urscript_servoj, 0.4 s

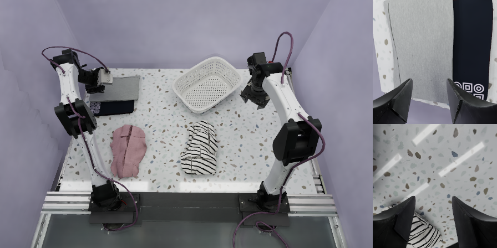R joints 10 105 101 -69 18 44, 381 -271 186, 31 -25 -92, -61 -80 2, 55. L joints 20 145 148 -84 36 110, 518 416 126, 31 -51 -80, -94 -5 -34, 51. Camera -163 11 970, 49 0 -87, 1 -100 0
servoj([0.1717, 1.8272, 1.7584, -1.2112, 0.3058, 0.7605]) # right
rq_move(92) # right
servoj([0.3440, 2.5311, 2.5828, -1.4722, 0.6291, 1.9250]) # left
rq_move(105) # left

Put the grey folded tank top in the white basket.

rq_move(89) # right
servoj([0.3497, 2.5706, 2.6038, -1.5136, 0.6648, 1.9408]) # left
rq_move(110) # left
